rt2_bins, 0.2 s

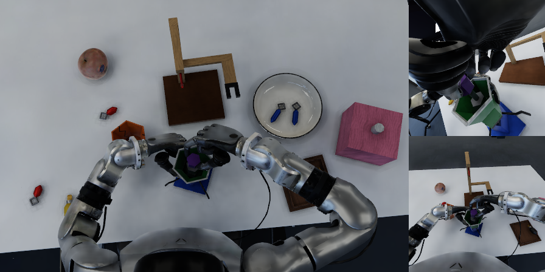R 224 -18 176, -44 54 -72, -75 -66 -3, 25, tips -12 -77 136, -11 -115 134, 0 -77 86, 15 -79 83, 27 -83 74. L 226 -5 90, -63 -60 -50, 68 -73 1, 53, tips -4 65 135, -6 132 132, 6 81 79, 21 84 75, 35 84 71. Camera 69 -38 956, 26 0 -97, -1 -100 0

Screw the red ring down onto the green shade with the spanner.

0 128 129 129 128 128 101 212 128 128 128 128 128 128 128 128 128 128 128 128 128 128 128 128 128 128 128 128 128 132 128 128 128 128 128 128 128 128 128 128 128 128 128 128 128
